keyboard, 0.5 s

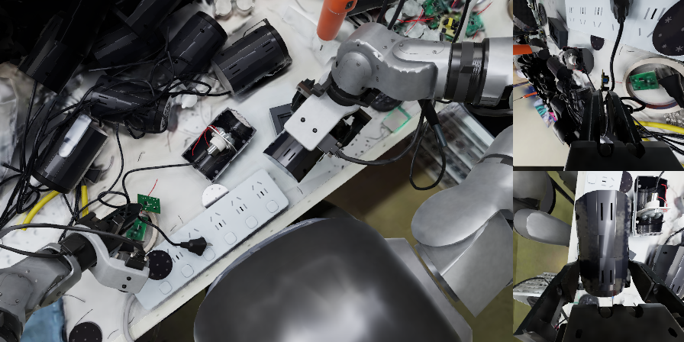R 87 654 170, -23 94 -25, -74 0 67, 68. L -181 677 50, 45 72 53, -47 69 -55, 7. Camera 761, 0 99 16, 100 0 0

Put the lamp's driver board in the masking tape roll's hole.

R> x41 L> a14 f5 s11 i1 l1 x7
